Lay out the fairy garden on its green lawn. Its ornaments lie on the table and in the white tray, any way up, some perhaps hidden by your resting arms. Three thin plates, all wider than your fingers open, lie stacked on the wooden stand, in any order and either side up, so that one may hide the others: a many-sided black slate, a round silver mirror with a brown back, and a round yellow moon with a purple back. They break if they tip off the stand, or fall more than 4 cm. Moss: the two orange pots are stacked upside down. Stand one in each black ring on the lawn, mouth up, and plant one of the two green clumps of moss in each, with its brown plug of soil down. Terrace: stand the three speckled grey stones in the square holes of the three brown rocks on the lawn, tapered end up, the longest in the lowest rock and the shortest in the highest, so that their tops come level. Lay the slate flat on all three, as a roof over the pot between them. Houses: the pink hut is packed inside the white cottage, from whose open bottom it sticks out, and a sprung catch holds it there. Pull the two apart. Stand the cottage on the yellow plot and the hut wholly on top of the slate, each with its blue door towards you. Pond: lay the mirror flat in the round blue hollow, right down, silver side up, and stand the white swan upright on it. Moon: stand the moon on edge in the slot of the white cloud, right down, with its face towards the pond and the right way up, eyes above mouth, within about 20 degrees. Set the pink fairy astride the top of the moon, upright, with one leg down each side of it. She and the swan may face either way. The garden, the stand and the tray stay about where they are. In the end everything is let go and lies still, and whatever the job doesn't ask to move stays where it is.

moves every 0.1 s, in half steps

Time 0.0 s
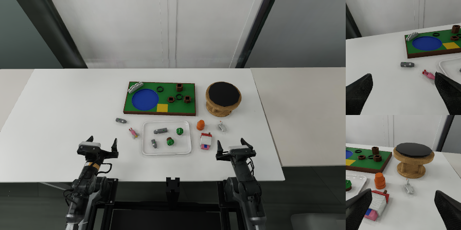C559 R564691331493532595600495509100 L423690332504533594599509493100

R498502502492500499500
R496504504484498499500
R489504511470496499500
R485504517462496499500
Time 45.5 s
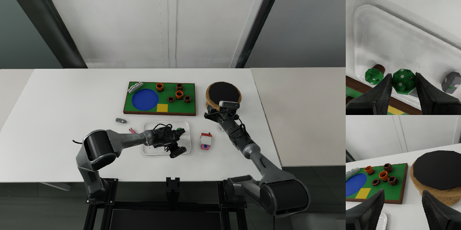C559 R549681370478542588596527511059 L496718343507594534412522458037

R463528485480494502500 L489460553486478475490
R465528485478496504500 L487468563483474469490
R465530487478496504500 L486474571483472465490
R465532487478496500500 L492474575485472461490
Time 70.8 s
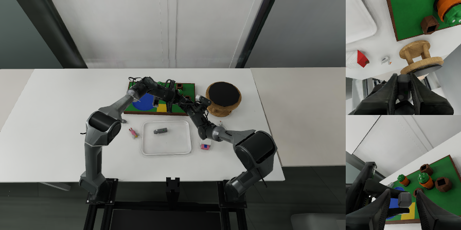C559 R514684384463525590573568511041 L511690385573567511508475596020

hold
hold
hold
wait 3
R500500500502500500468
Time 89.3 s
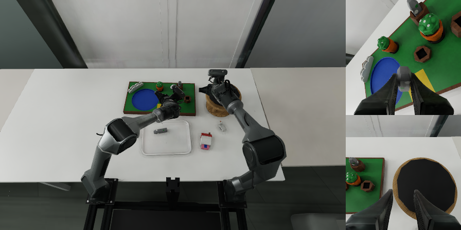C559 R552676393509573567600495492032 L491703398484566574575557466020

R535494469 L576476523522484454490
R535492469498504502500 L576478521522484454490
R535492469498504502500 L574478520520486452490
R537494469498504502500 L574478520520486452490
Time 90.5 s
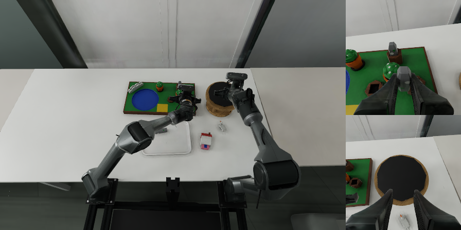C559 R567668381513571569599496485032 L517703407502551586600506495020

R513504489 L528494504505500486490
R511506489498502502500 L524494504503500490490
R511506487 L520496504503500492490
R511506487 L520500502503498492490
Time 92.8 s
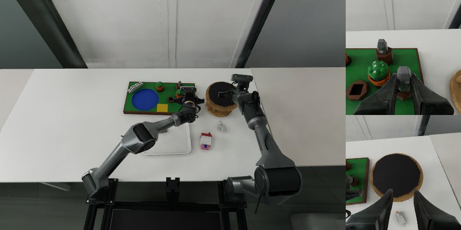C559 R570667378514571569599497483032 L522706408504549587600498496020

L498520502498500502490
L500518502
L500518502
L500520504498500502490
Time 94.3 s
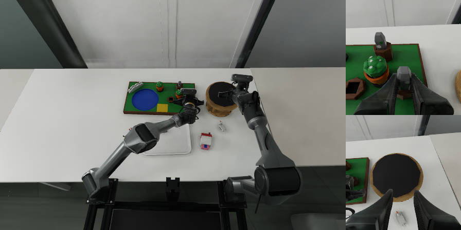C559 R570667378514571569599497483032 L522711409504550587600500496020

L500498498498500500514
L500500498498500500514
L500498500498500500510
L498496500
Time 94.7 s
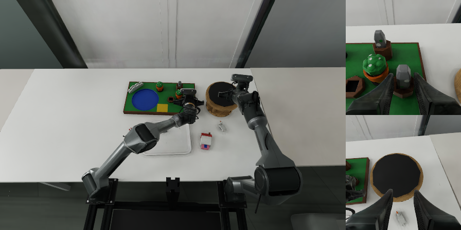C559 R570667378514571569599497483032 L522711408504551586600499496032

L500496500
L500494500
L500492498
L500492496
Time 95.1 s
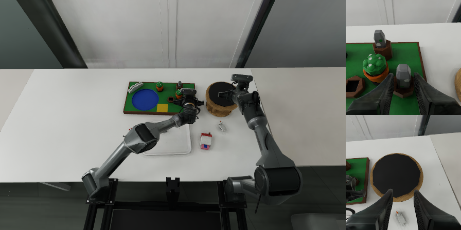C559 R570667378514571569599497483032 L522712408504551586600499496032

L498484482
L497474468
L494466454497496494512
L491464447495490488512
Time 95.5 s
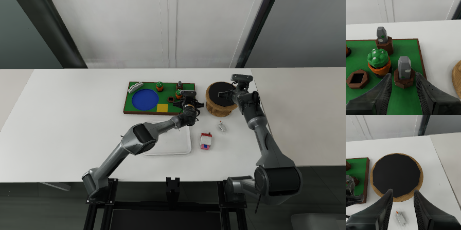C559 R570667378514571569599497483032 L521710403504553585600499496041

L480472454488482481506
L470486458484476475500
L465498465477472470500
L461502467475470468500
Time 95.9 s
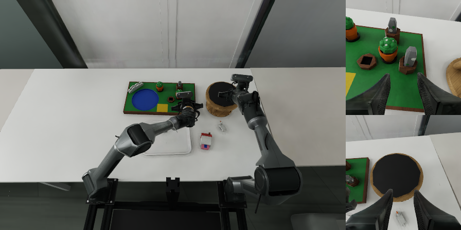C559 R570667378514571569599497483032 L518708396502561580599486508043

L459504469473470468500
L457502472473468466500
L460504473473468466500
L461504471473470466500
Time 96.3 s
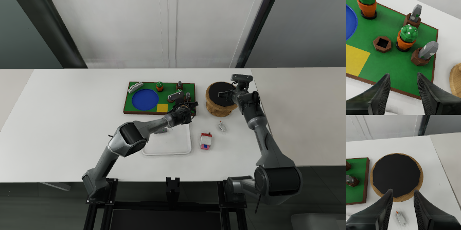C559 R570667378514571569599497483032 L511709391501572569592473527043

L463504471473470466500
L465504471473470466500
L467504471475470464500
L469504471475472464500
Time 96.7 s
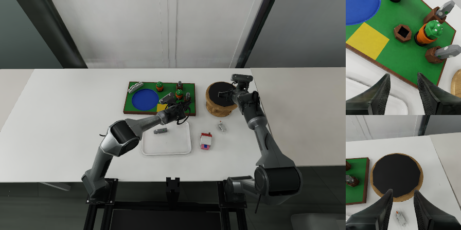C559 R570667378514571569599497483032 L505710386503582558580463547043

L469504471475472464500
L470502473473472466500
L470502473473470466500
L469502471473470466500
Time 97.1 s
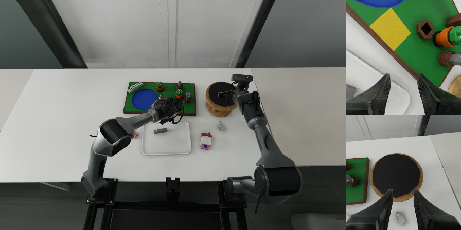C559 R570667378514571569599497483032 L499712381510588546564459565043

L471504470475472464500
L471504470475472464500
L471502472475474466500
L471502472475474466500
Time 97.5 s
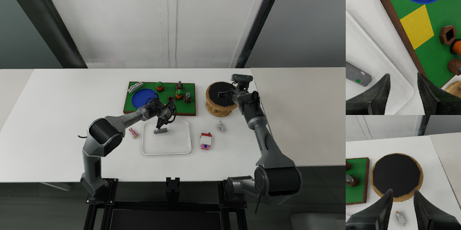C559 R570667378514571569599497483032 L493713375520592534544460580043

L473502472475474466500
L473502472475472466500
L473502472475472466500
L471500472475472466500
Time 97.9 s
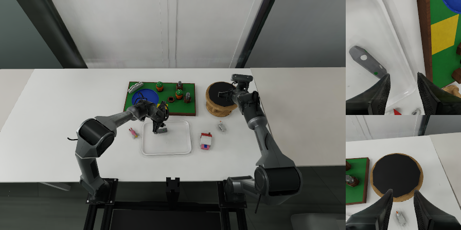C559 R570667378514571569599497483032 L487715370532592524524468592043

L472500474475472466500
L472500474475472466500
L472500474477472466500
L474500474477474468500
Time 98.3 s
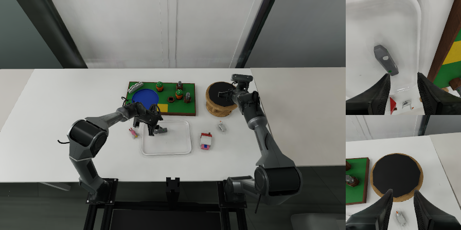C559 R570667378514571569599497483032 L482716365545588517503479598043

L482498483484482477500
L486498483484484479500
L486498481484486479500
L484500479484486479500
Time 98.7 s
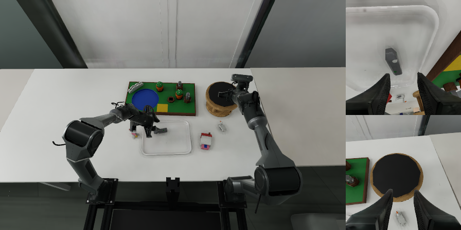C559 R570667378514571569599497483032 L479716363552584515492487599043

L489498485489490485500
L493496487489490487500
L493496487489490485500
L491498485489490485500
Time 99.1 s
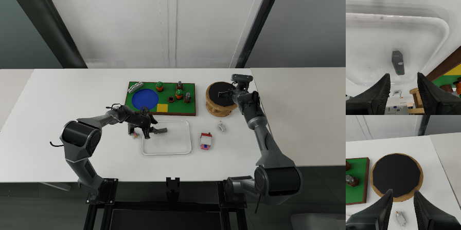C559 R570667378514571569599497483032 L477716361558581514485494599043

L489498485488490483500
L491496487489490485500
L495494490493494489500
L501494492495496492500
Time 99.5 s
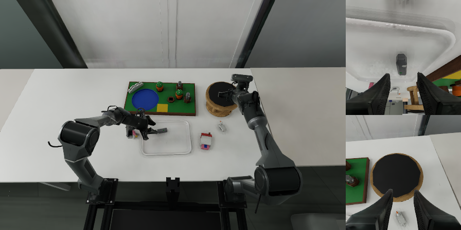C559 R570667378514571569599497483032 L475717359562577513479500598043

L503494494
L502496496
L502496496
L502496496
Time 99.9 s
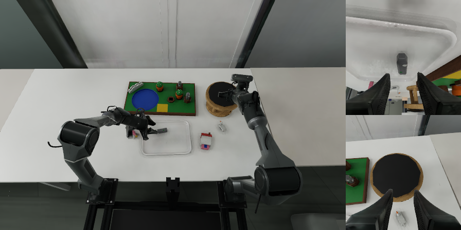C559 R570667378514571569599497483032 L475717359563577513479501598043

L502496496
hold
hold
hold
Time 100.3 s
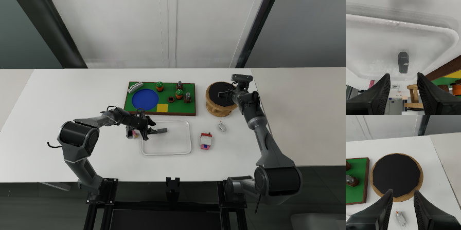C559 R570667378514571569599497483032 L475716359564576513479502598043

hold
L514516503
L525528506
L529536508
L523534508
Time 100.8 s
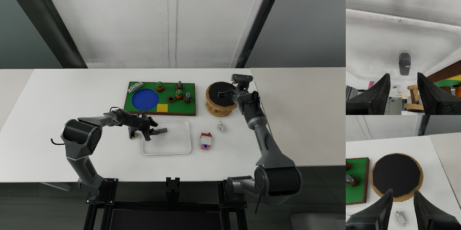C559 R570667378514571569599497483032 L478719359565575512478503598043

L519530508
L517526511
L515524511
L515522513
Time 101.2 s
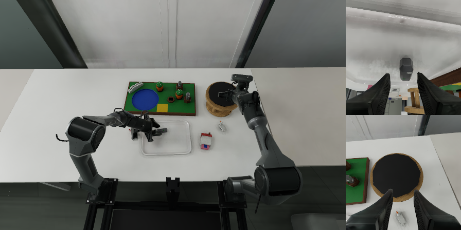C559 R570667378514571569599497483032 L480722359564575512478503598043

L513522511
L513522511
L513520509
L509516509
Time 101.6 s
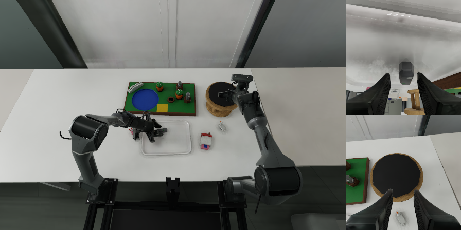C559 R570667378514571569599497483032 L482724359564575512478503598043

L505512510
L503510508
L503508508
L503508508
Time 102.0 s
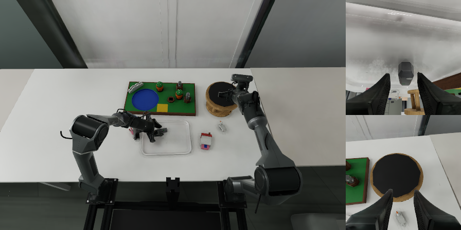C559 R570667378514571569599497483032 L482725360564575512478502598043

L503508508
L502508504
L500506502
hold
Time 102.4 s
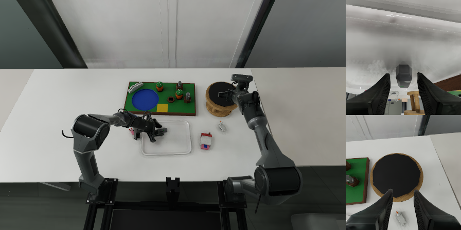C559 R570667378514571569599497483032 L483726360564576513478502598043

hold
hold
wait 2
L500500500500498500465
L500498500500498500465
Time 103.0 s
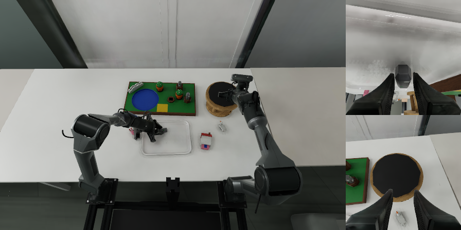C559 R570667378514571569599497483032 L483726360564576513478502598030

L500500500500500500479
L500500498500500500490
L500500498500500500490
L500500498500500500490
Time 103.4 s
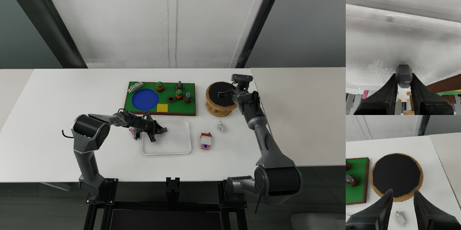C559 R570667378514571569599497483032 L483726361563576513478502597020

R502502500500502504540 L500496498
R504504502501504506540 L500494498
R506510501497506512540 L500486498502500500490
R508514501495508516534 L500476498
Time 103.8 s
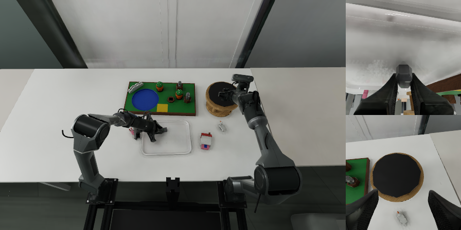C559 R571668378512572568598501481086 L483725361563576513478501597020

R508516503496508518521 L502460500504502500490
R508516503496506518507 L502448500
R510514505496506518500 L503448508507508507490
R510512505496506518500 L505450514509514513490
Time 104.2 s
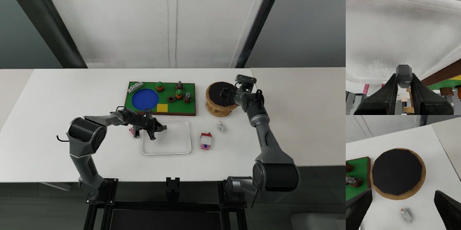C559 R572672378508575565597510477099 L483719362562577514479498598020

R508510505498508518500 L508462521516522521490
R508508505498508518500 L506472526520526524490
R508508505498508520500 L507478530525528528490
R509508507498508520500 L505484534525528530490
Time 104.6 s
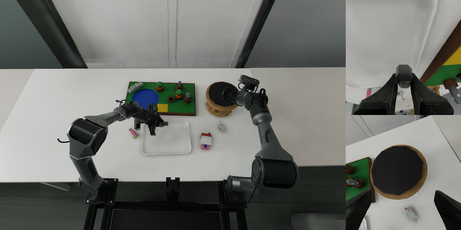C559 R574674379503577564594518473099 L484715366554583515493487599020

R509508507498506518500 L505490536525528530490
R508508505496506518500 L503494538525528532490
R508508503496506518500 L503496536525528532490
R508508503496506518500 L503494536525528532490
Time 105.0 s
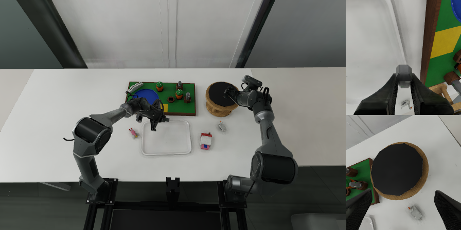C559 R575677380497579562590528468099 L486713372541589520515472595020

R506508503496506518500 L503494538525528532490
R506508505496506520500 L501494538525530532490
R506508505496506520500 L501492540525528532490
R508508505498506520500 L501492540525528532490
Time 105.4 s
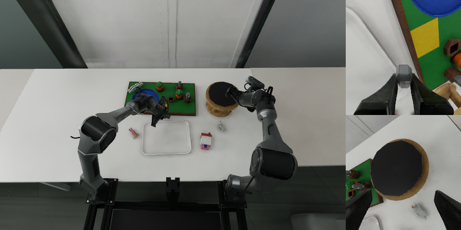C559 R576679380492580560585537463099 L488712378530592526536464586020

R506508503498506518500 L501490540527528532490
R506508503496506518500 L501490540527528532490
R506510503496506518500 L501490540527528532490
R506510503496506520500 L504488542527528532490
